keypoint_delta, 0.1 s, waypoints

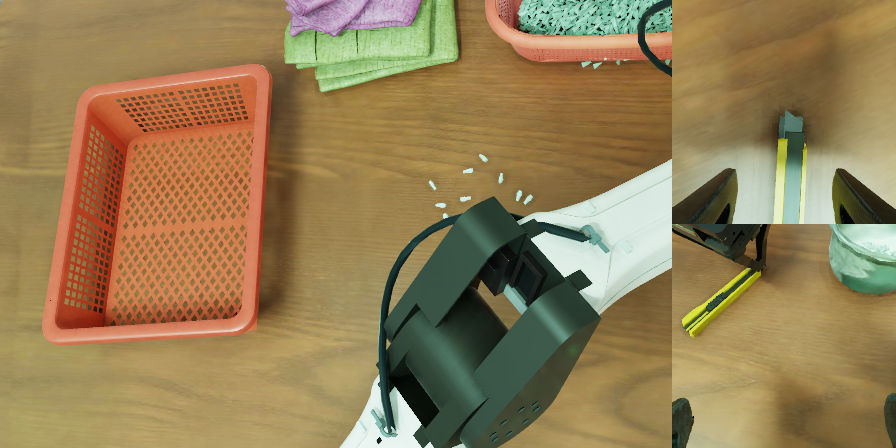R 247 751 159, -3 55 83, 100 -1 4, 91. L 192 813 350, 19 94 27, 83 -1 -56, 45. Camera 852, -24 88 41, 96 27 0

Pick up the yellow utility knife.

R500500500 L500504500496501504503499499
